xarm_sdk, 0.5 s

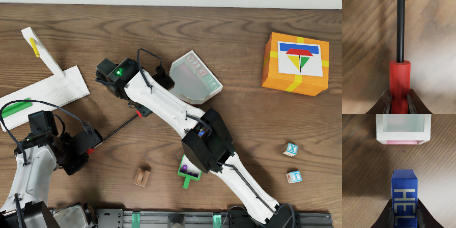R 353 78 59, 18 -26 -95, -79 -62 2, 18. L 189 283 36, 16 -17 -97, -77 -64 -1, 16. Camera 27 30 892, 33 -1 -95, 1 -100 2
right.set_servo_cartesian([352.9, 77.6, 59.0, 178.6, -18.6, -51.5])
right.set_gripper_position(157)
left.set_servo_cartesian([188.9, 282.6, 35.7, -179.2, -13.3, -50.4])
left.set_gripper_position(143)

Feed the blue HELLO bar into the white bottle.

right.set_servo_cartesian([361.7, 67.4, 36.9, 178.6, -20.9, -53.0])
right.set_gripper_position(0)
left.set_servo_cartesian([187.6, 281.1, 34.3, -180.5, -13.3, -50.4])
left.set_gripper_position(0)
